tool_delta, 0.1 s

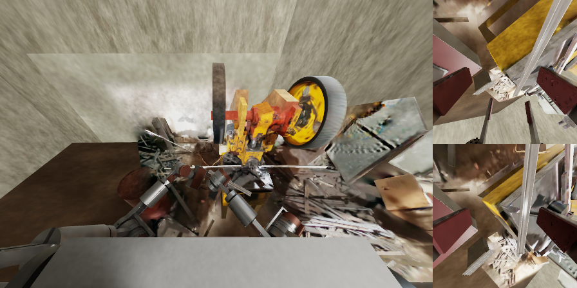R 35 814 423, 20 88 42, 48 -47 75, 84. L -69 820 465, 55 83 14, 42 -41 81, 84. Base. Camera 886, 0 68 74, 100 0 0

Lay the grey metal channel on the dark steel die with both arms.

R500500500500500500500 L500500500500500500500 B509503500
